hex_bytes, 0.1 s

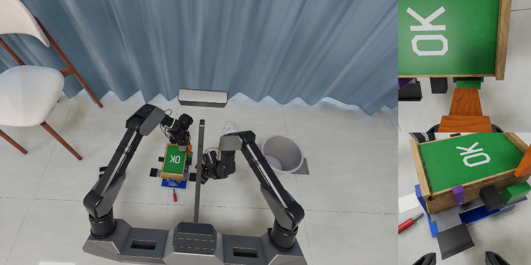R 19 1092 358, -45 86 23, 45 0 90, 42. L -39 1044 488, 29 96 -3, 12 0 99, 38. Camera 1284, 2 87 49, 100 -2 0

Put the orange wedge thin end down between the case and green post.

8008008008008008008EF800800800800800800FFF
